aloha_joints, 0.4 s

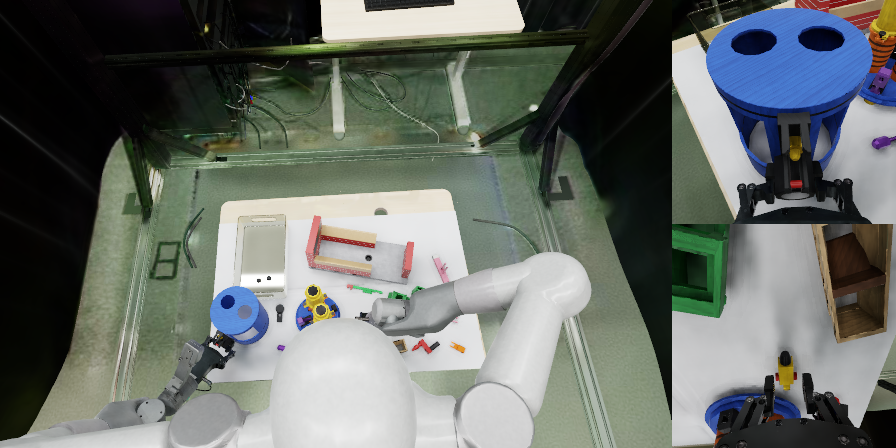R joints 80 35 -126 -114 -113 -41 4, 251 -52 47, 1 26 -96, -100 7 0, 26. L joints -50 90 130 -102 -51 -45 8, 238 326 85, 73 -46 -50, -54 -84 0, 34. Camera 30 4 1229, 43 -1 -90, -6 -100 -2
[-0.870, 1.564, 2.276, -1.785, -0.894, -0.789, 0.132, 0.48, 1.397, 0.616, -2.195, -1.988, -1.964, -0.718, 0.074, 0.37]

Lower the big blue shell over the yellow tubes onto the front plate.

[-0.904, 1.708, 2.225, -1.879, -0.891, -0.718, 0.005, 0.00, 1.397, 0.616, -2.195, -1.988, -1.964, -0.718, 0.074, 0.38]
